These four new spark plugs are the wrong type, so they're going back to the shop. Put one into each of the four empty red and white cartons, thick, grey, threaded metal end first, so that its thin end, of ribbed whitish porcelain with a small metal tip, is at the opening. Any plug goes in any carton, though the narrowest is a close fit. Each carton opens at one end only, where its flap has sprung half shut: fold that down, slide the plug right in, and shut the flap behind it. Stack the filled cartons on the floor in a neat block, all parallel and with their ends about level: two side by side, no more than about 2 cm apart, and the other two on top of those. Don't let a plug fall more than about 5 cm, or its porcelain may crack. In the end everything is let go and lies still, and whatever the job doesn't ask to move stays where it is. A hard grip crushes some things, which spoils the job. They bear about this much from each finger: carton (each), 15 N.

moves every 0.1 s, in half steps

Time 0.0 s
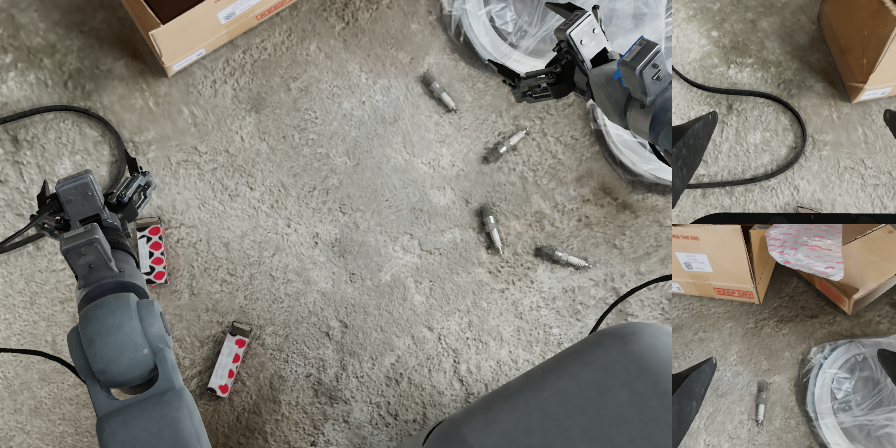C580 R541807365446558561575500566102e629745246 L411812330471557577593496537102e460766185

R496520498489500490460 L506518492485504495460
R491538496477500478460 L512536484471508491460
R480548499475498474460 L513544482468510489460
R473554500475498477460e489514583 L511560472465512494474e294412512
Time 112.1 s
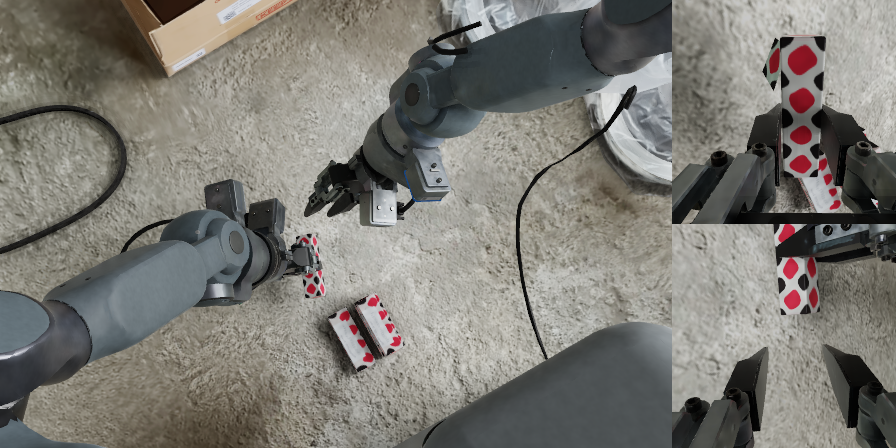C580 R484853317447580472417444495038e569715338 L481860300537593508591462518023e412716257

R544456532509504482500 L523478467497486516500
R551466529508502484500 L529478458495486515500
R561480529509502482500e540466508 L531480449494484517500
R568488533509504482500e542474505 L537482442494484517500
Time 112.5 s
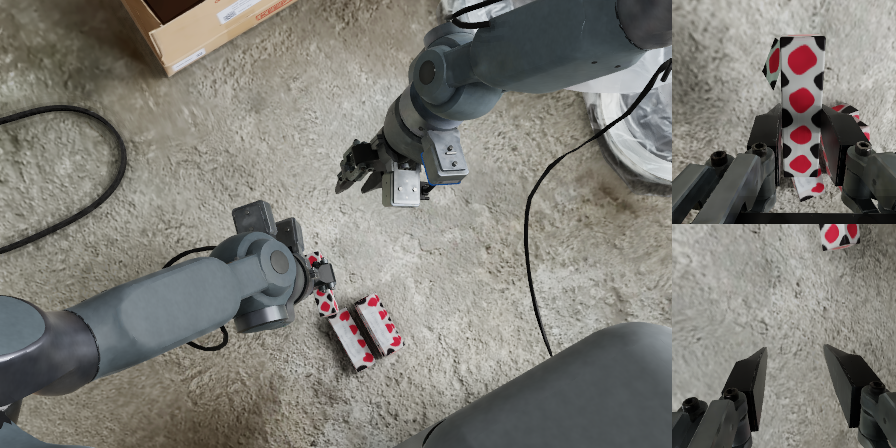C580 R495848324458588478410456494039e575706341 L484856293522597509592476530023e412716257

R563486530508504484500 L541490438492484516500
R562486532510502483500 L543496439490484515500
R567490532509502482500 L542498440490486515500
R568490530509502482500 L533500449490486515500e526544497
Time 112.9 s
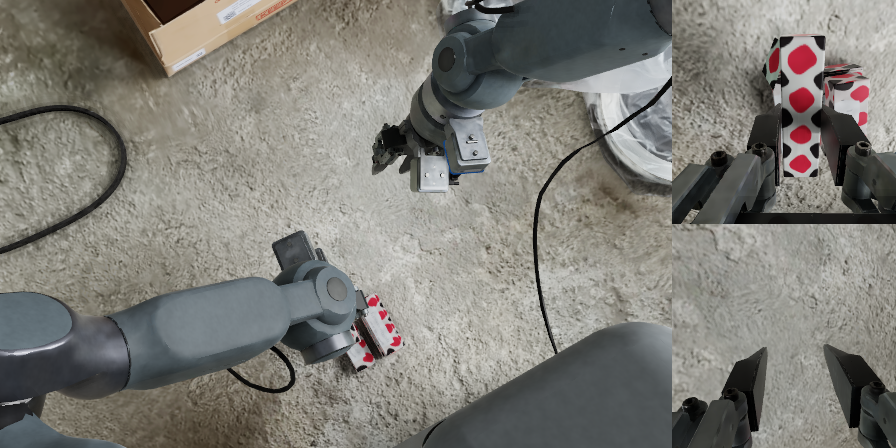C580 R508845330469594484406468493039e580700341 L490856282509599505590490542023e416721259

R569492536511502481500 L528500456490484515500e526548492
R567490532510502483500e529482499 L524502463490482515500
R565490531509502482500e530486497 L522500477494492508500
R559490529508502484500 L511500492
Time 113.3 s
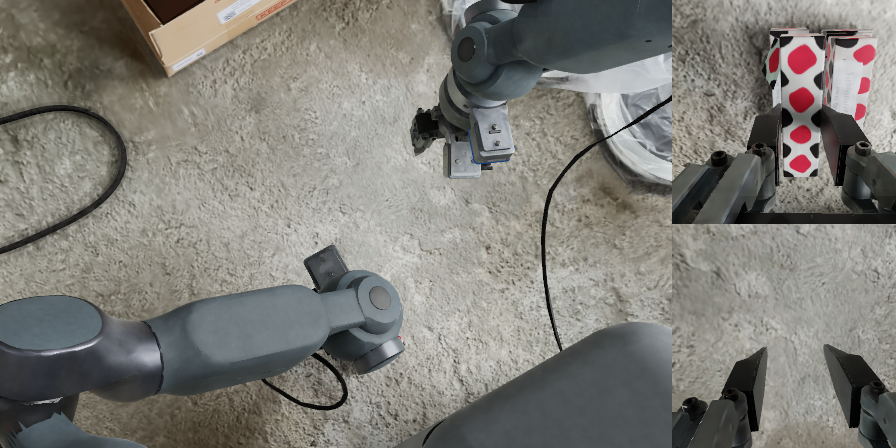C580 R522844336481598491402481493039e585697341 L494856276500600501587499550023e420727258

R543490525508500488500 Le496512485
R539494521507500490500 Le495514482
R529498514503500493500 L499502493
R524496514503500493500 L500502496
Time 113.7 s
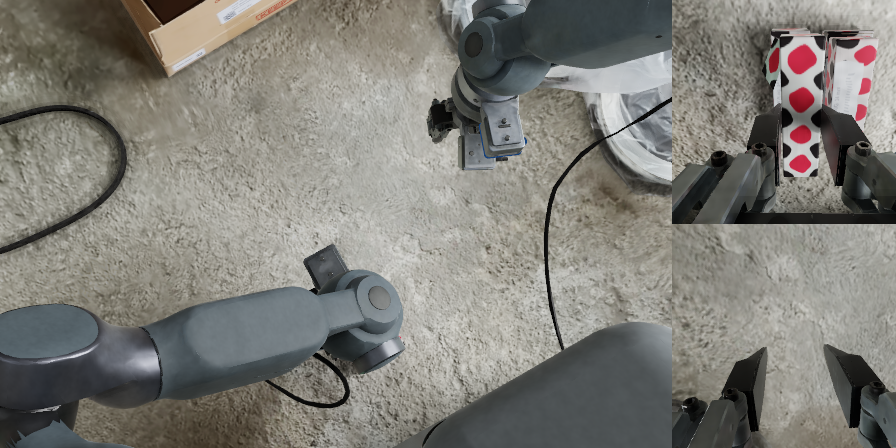C580 R528842340488599495401487492039e586694341 L494856276500600501587499550023e420728257

R524496514506502492500
R521496512506502492500
R519498507504500491500
R516498508503500493500
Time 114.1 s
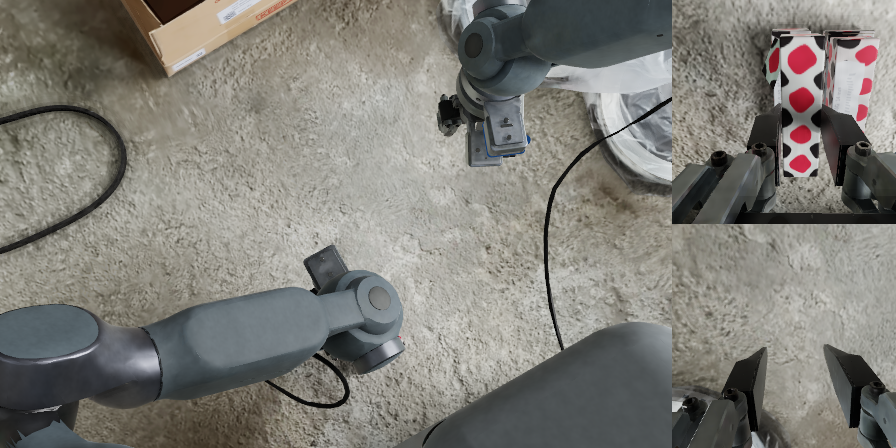C580 R532842342493600498401493492039e586693342 L494856276500600501587499550023e420729257

R514498507503500493500 Le497510488
R516498508503500493500 Le496510485
R513498506
R506498505
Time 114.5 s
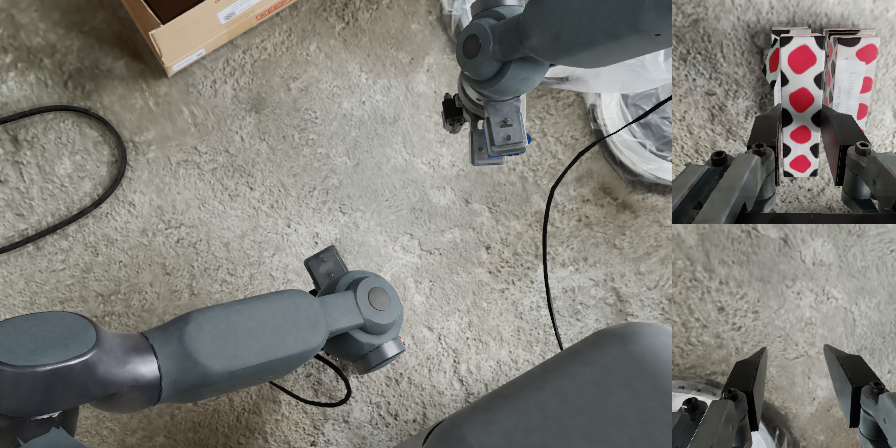C580 R534841343496600500400496492039e585693342 L494856276500600501587500550023e420730255

R503500504
R503500504
R504500502
R504500502
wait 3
L500514500
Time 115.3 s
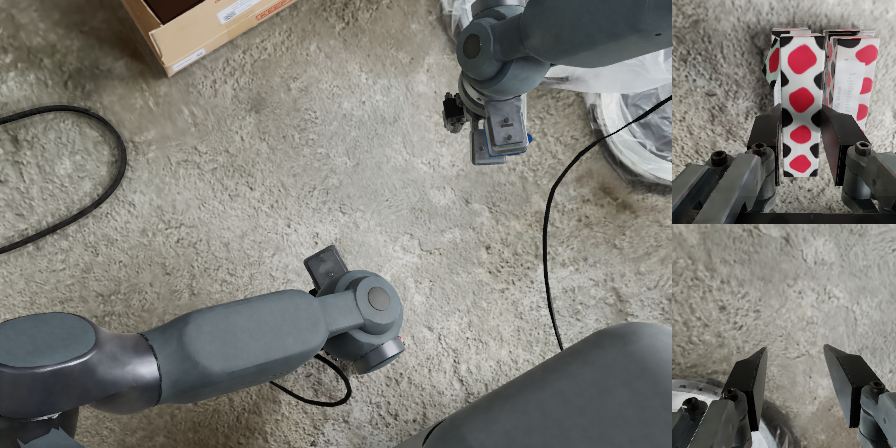C580 R534841343497600500400497492039e585693342 L494856276500600501587500550023e420730255

L501528498500496500500
L502536496
L504536497
L503526499e510524485
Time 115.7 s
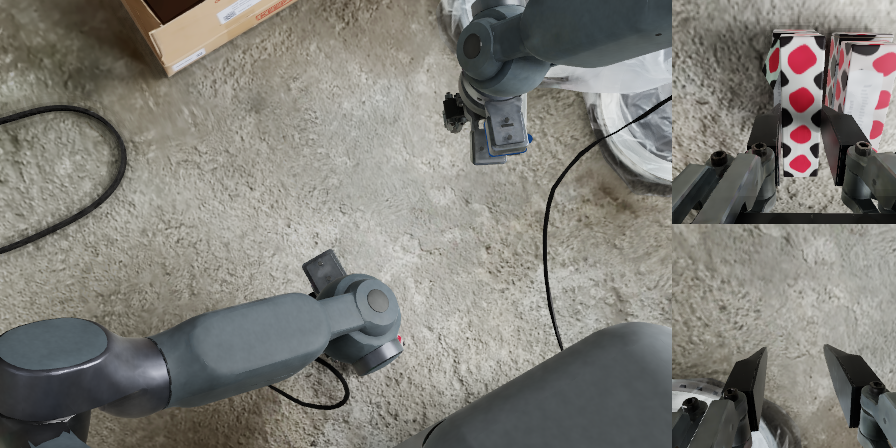C580 R534841343497600500400497492039e585693342 L493862276500600501586500551023e421733254

L503516499e505520485
L503506499
L500502500
L500500500500498500514
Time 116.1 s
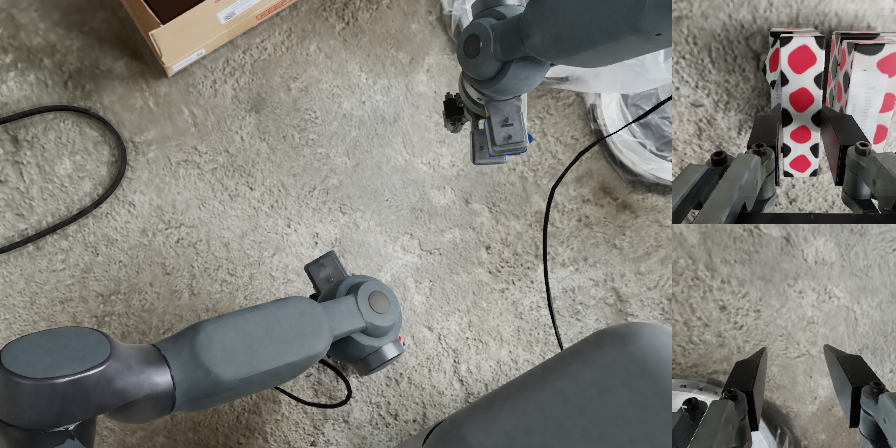C580 R534841343497600500400497492039e585693342 L494864276500600501586500551024e422736252

L500500500500498500506
hold
hold
hold
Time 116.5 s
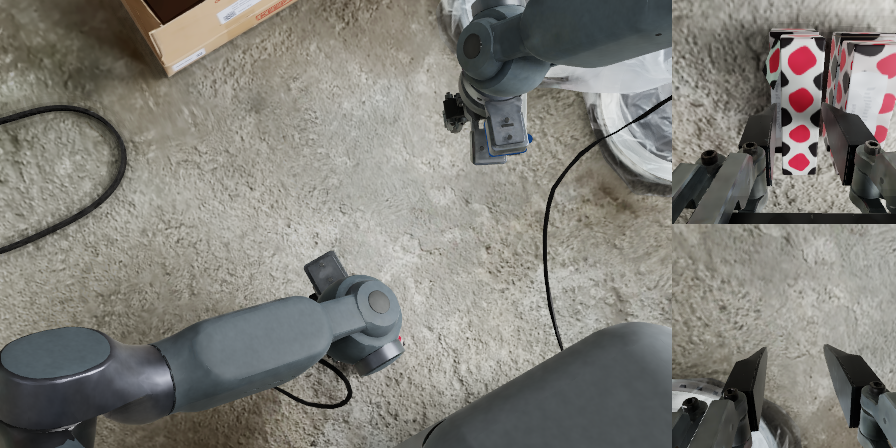C580 R534841343497600500400497492039e585693342 L494864276500600501586500552030e422735252

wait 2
L500484500
L500468500
L503450504
L503440504e478484490
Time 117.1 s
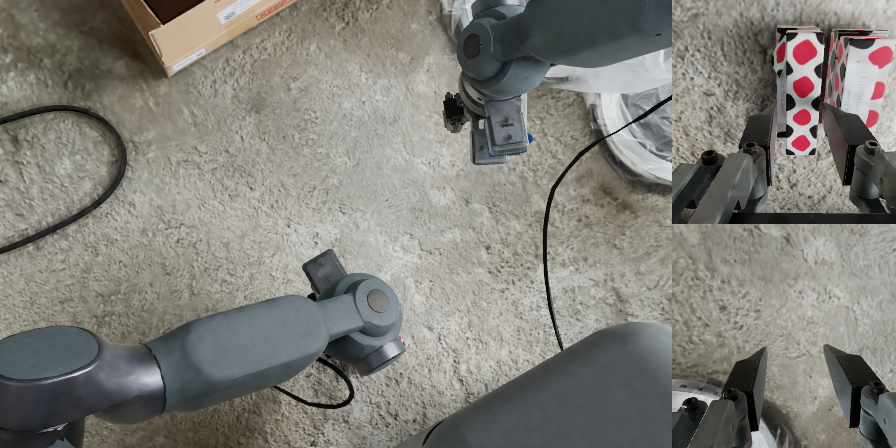C580 R534841343497600500400497492039e585693342 L493857275499600500585500552030e419732251

L480430495e458472476
L460424485
L442446481
L441466480
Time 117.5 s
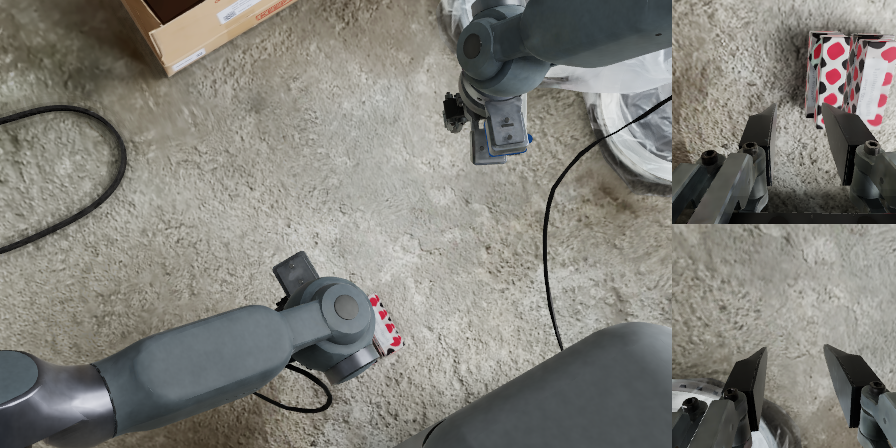C580 R534841343497600500400497492039e585693342 L484846273500600501585500552030e409725245

L441482476
L442482477e460474445
L448484479e466478446
L457486484
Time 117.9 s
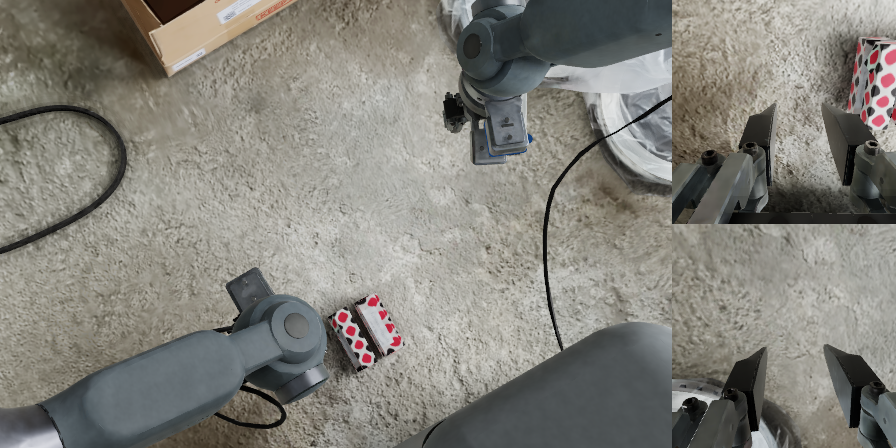C580 R534841343497600500400497492039e585693342 L472843268500600500585500552030e401720235

L468488489
L478492494
L481494493
L483494494
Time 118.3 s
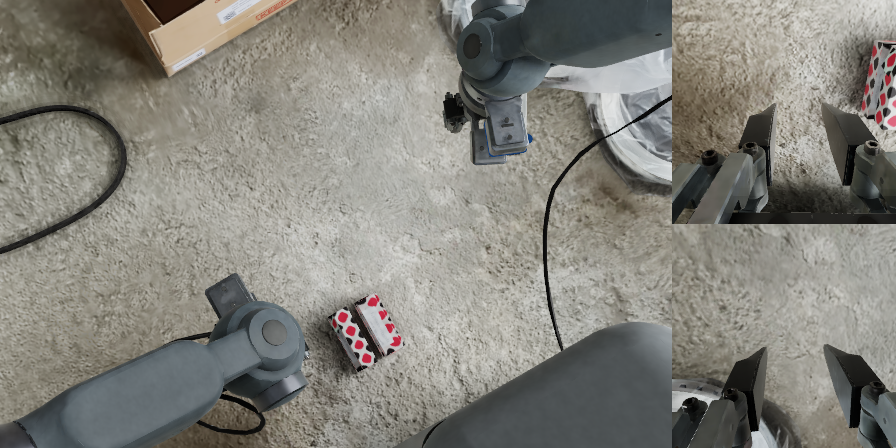C580 R534841343497600500400497492039e585693342 L467841266500600501585500552030e399717231

L481496493
L487496494
L487496494
L487496496
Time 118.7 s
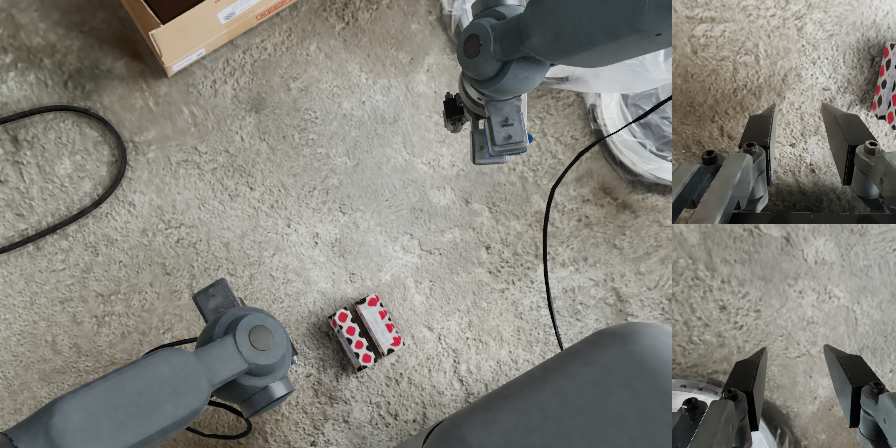C580 R534841343497600500400497492039e585693342 L464840265500600501585500552030e397715228

L487496496
L490496497
hold
hold
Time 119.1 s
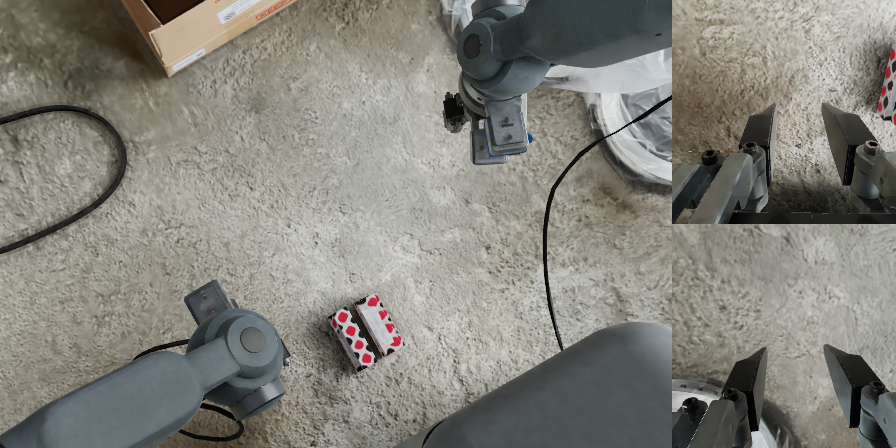C580 R534841343497600500400497492039e585693342 L463840265500600501585500552030e396714227

hold
hold
hold
hold
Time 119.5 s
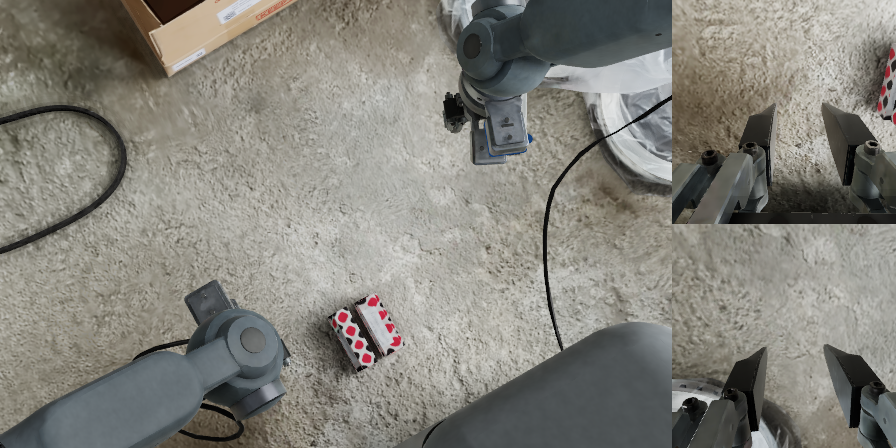C580 R534841343497600500400497492039e585693342 L463840265500600501585500552030e396713227

hold
hold
hold
hold
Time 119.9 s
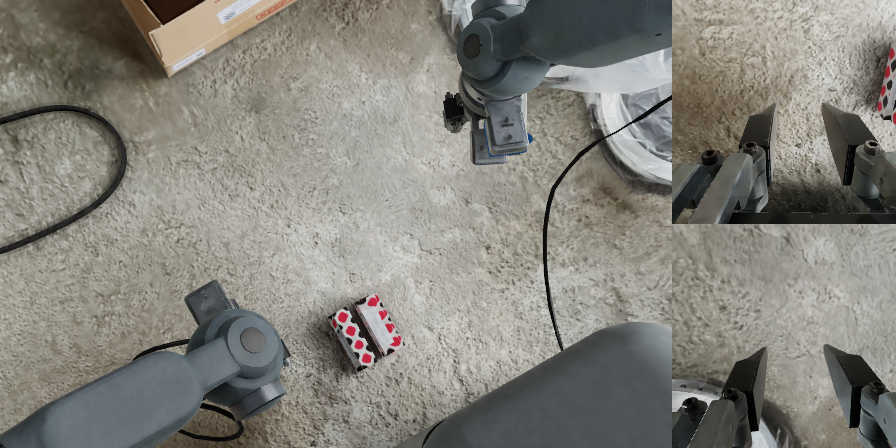C580 R534841343497600500400497492039e585693342 L463840265500600501585500552030e396713227

hold
hold
hold
hold
